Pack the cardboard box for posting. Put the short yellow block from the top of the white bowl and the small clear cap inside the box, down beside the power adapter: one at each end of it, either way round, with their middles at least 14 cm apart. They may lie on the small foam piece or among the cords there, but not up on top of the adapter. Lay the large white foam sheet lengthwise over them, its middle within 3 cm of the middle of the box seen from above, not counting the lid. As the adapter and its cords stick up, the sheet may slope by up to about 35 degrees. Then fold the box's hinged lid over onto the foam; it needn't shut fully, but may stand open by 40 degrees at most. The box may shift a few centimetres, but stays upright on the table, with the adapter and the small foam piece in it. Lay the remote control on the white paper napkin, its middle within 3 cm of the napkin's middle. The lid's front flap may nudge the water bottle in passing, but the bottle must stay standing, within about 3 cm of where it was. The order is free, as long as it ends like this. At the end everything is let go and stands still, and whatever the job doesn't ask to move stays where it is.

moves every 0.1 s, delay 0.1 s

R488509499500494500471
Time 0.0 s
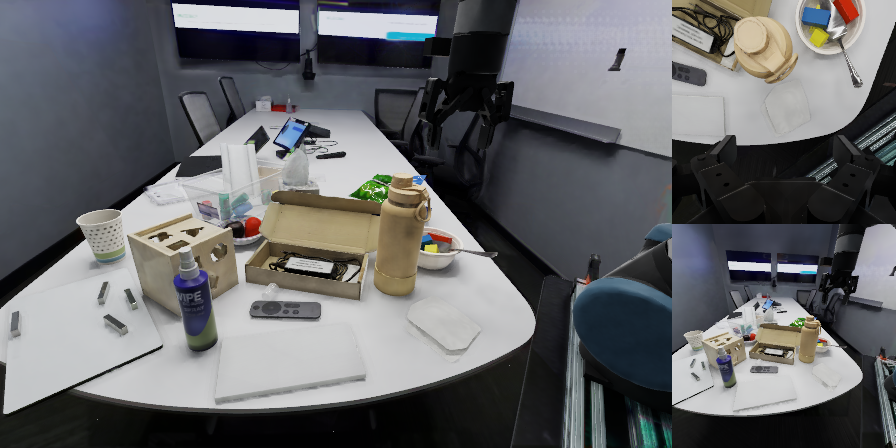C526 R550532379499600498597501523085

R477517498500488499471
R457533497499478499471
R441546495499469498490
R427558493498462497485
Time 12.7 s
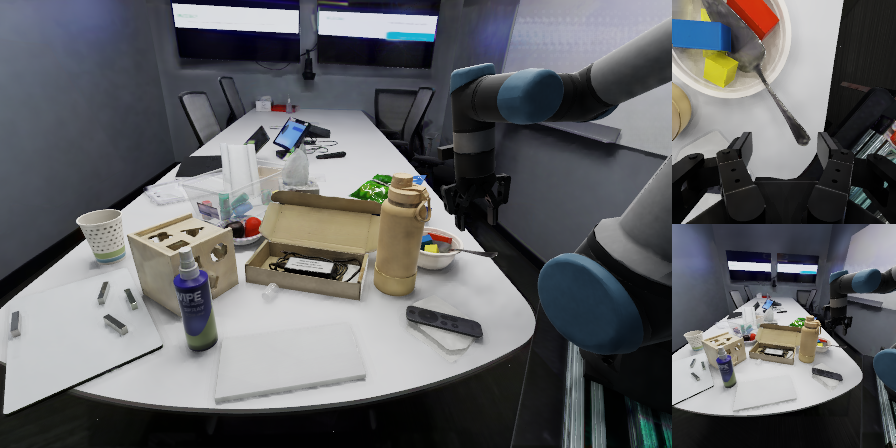C526 R575577408522597493597477495058

R431503540505534495500
R438503527504526496500
R456503515502517498500
R472502507502510499500
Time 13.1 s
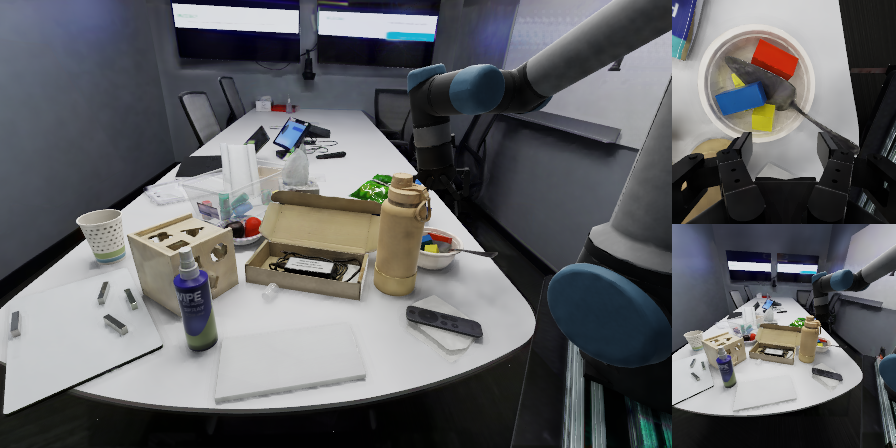C526 R560577418524597490591474468058

R484501503501505499500
R491500500
R495500499
R497500499
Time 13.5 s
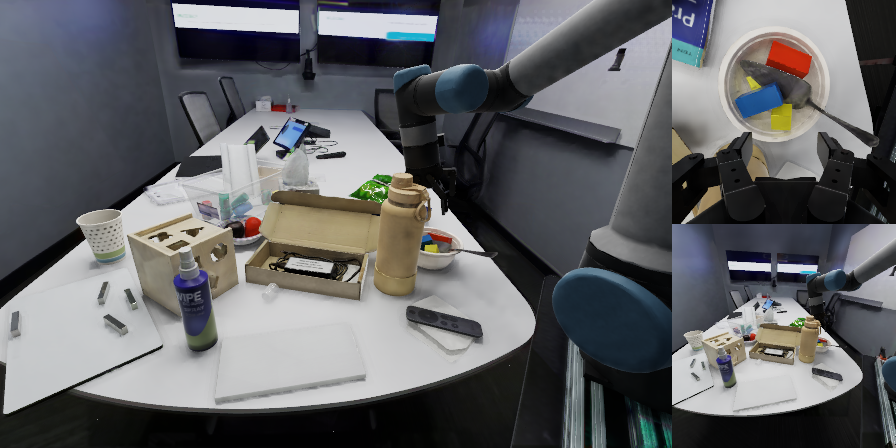C526 R556578419524597490589474463058

hold
hold
hold
hold
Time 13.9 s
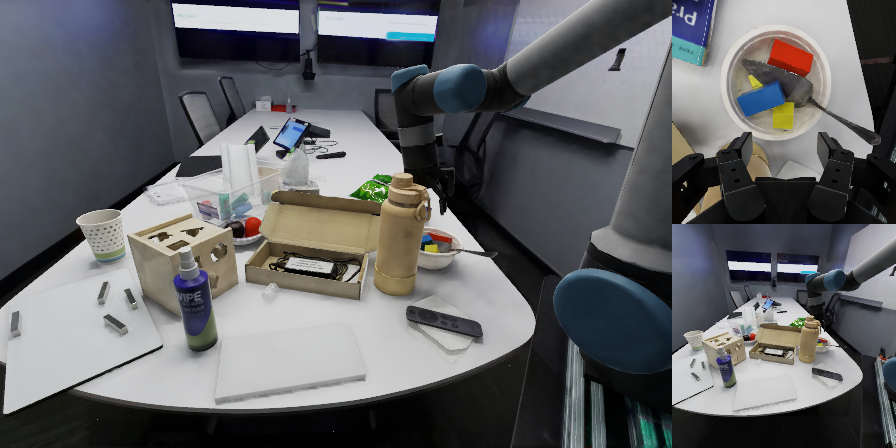C526 R556578419525596490589473463058

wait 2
R502512498499501499479
R504524497498503497479
R507539495498503497479
R511551493499502497490
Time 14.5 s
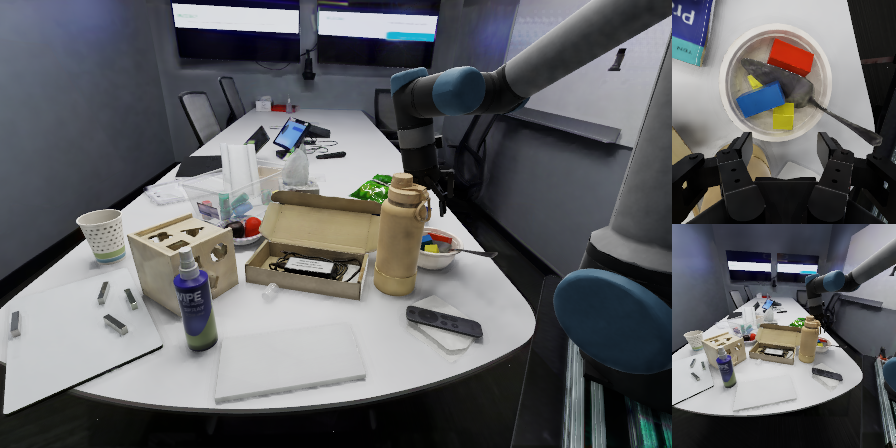C526 R556581419526596489588472463044

R511549493499501498493
R511544493
R510536494
R509530495
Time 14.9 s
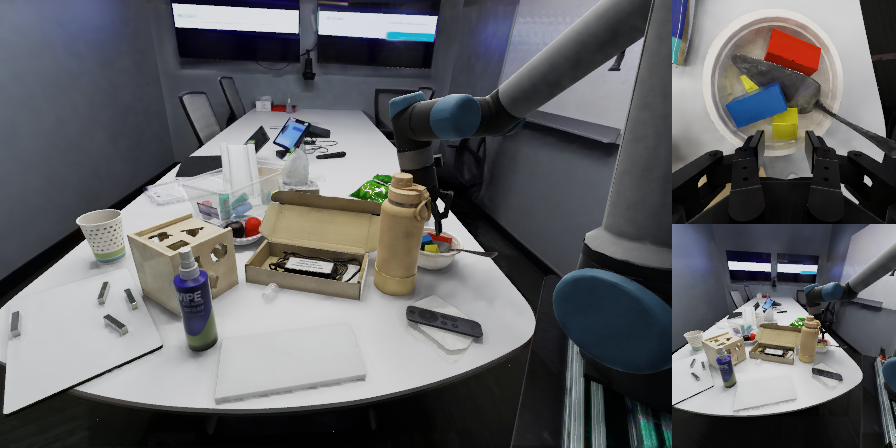C526 R558592418527596489588471462037

R509526496
R508523496
R507518497
R505512497
